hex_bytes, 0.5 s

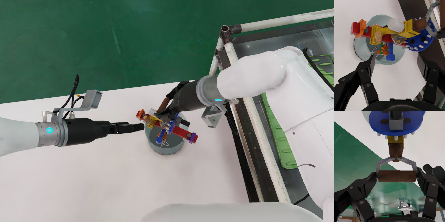R -11 741 337, -46 86 23, -47 -2 -89, 64. L -102 790 291, 69 65 32, 72 -62 -29, 69. Camera 1037, 0 92 40, 100 0 0

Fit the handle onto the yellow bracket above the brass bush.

7FE8028009967F7AD0C5280080080080080080047F
